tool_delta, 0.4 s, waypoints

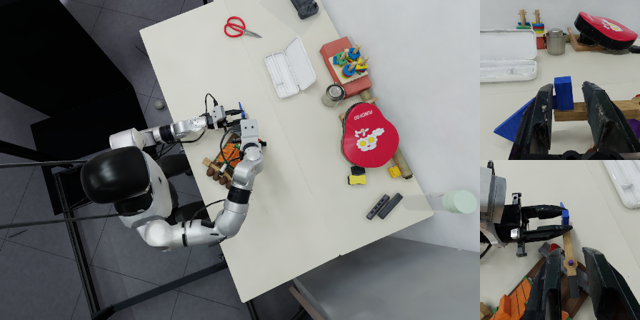R 24 859 264, -10 64 76, 99 0 13, 18. L 9 941 345, 98 -2 21, 20 -1 -98, 26. Camera 1040, 0 98 19, 100 0 0

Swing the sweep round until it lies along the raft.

R500500500500500500501 L529501462500501500502
